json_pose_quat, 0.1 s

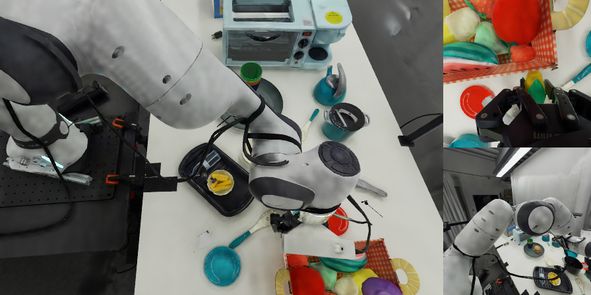R 653 -312 67, -1 -22 -98, -99 17 -3, 42. Camera 459 -379 747, 4 45 -89, 100 -8 0
{"arm": {"position": [0.653, -0.312, 0.067], "rotation": [0.076, 0.640, -0.760, 0.081], "gripper": 0.042}}

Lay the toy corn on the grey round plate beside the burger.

{"arm": {"position": [0.640, -0.307, 0.081], "rotation": [0.078, 0.639, -0.762, 0.070], "gripper": 0.002}}
